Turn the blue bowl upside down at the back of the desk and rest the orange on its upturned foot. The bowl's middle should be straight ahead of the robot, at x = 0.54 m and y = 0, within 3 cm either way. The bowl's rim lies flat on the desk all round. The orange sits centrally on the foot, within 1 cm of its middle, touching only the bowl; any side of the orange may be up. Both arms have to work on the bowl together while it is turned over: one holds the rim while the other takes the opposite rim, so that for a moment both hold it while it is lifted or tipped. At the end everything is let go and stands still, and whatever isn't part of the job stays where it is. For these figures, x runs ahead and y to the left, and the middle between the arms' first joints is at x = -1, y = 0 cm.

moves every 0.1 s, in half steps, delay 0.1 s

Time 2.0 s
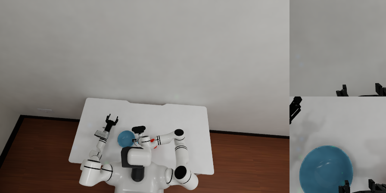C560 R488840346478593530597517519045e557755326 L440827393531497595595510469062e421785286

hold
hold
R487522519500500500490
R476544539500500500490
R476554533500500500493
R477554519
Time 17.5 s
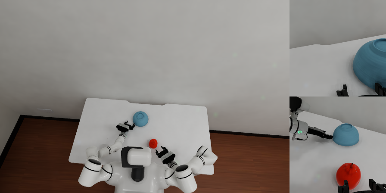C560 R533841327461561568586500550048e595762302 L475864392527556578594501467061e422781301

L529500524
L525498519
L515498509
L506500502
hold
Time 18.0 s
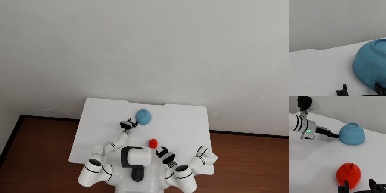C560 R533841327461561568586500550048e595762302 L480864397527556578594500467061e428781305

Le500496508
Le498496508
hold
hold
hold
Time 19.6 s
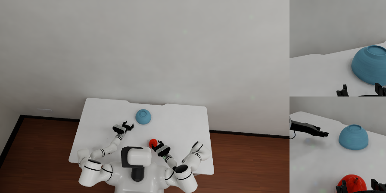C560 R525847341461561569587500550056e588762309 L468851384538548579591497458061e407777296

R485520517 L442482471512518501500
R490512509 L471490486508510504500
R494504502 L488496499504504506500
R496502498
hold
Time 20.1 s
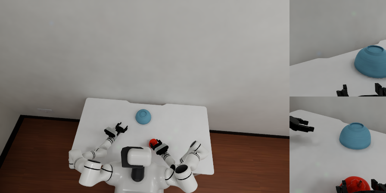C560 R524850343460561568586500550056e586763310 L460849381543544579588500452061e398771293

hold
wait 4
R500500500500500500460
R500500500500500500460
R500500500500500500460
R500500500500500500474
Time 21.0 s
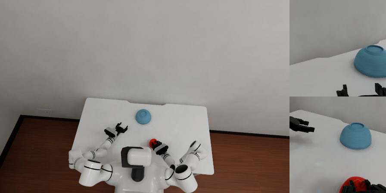C560 R523850343460561568586500550026e586763310 L460849381543544578587500452061e398771293

R500500500500500500475
R500500500500500500475
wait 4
R493482522
R487466545
R478440577
R473428592
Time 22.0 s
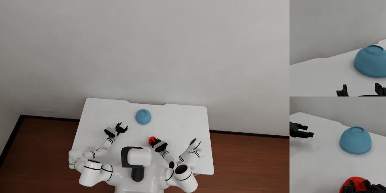C560 R520844351460562568587501550026e584756316 L460849381543544578587500452061e398771293

R470418604
R470420604
R466434612
R463448618
R463474622
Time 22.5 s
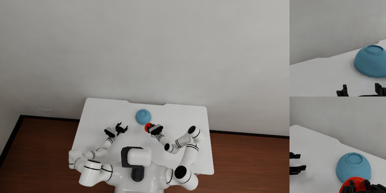C560 R512829375460562568587501550026e578738327 L460849381543544578587500452061e398771293

R461492624
R460504606
R459506588
R468506566
R475504548
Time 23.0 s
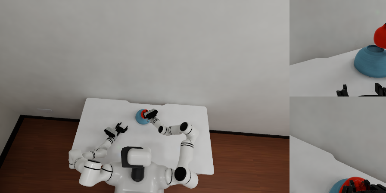C560 R504828405461561569587500550025e566735331 L460849381543544578587500452061e398771293

R483504521
R490500505
R494500498
hold
hold
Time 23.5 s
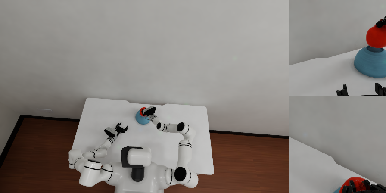C560 R502828408460561568587500550025e563736331 L460849381543544578587500452061e398771293

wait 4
R500508500
R500516500
R500520498
R498516496
R500508498
R500504500
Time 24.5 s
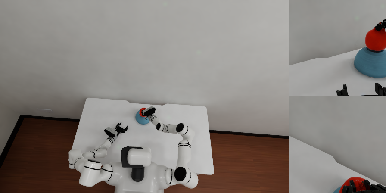C560 R502831408460561568586500550025e562739331 L460849381543544578587500452061e398771293

hold
hold
R502502498500500500526
R502502498500500500526
R502500498500500500521
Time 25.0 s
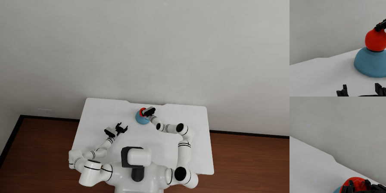C560 R502831408460561568586500550044e562739331 L460849381543544578587500452061e398771293

R502498498500500500505
R509486489
R517474479
R534454456
R549440439504502500500
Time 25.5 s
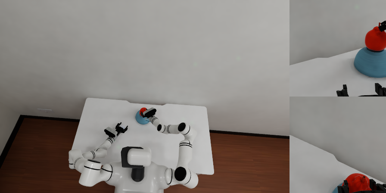C560 R503828403460562568586501551049e566736330 L460849381543544578587500452061e398771293

R570450428508502504500
R586468419512502505500
R582488425510504505500
R567492440510502505500
R536496470506500504500
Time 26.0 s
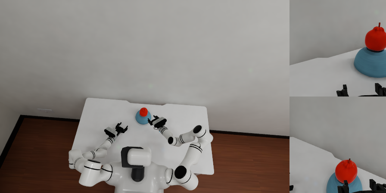C560 R520819383457553573586500551049e585732324 L460849381543544578587500452061e398771293

R518502491
hold
hold
hold
hold
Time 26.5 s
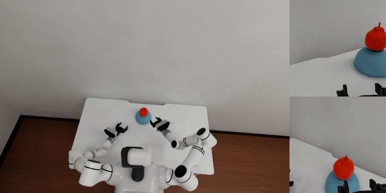C560 R522819382457553573586500551049e590734321 L460849381543544578587500452061e398771293

hold
hold
hold
hold
hold
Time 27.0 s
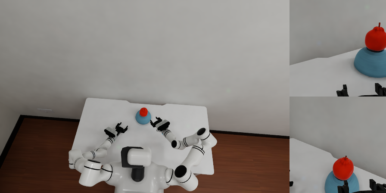C560 R522819382457553573586500550049e590733321 L460849380543544578587500452061e398771293

hold
hold
hold
hold
hold
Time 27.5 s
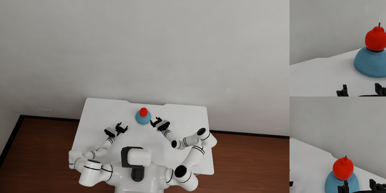C560 R522819382457553573586500550049e590733321 L460849380543544578587500452061e398771293

done
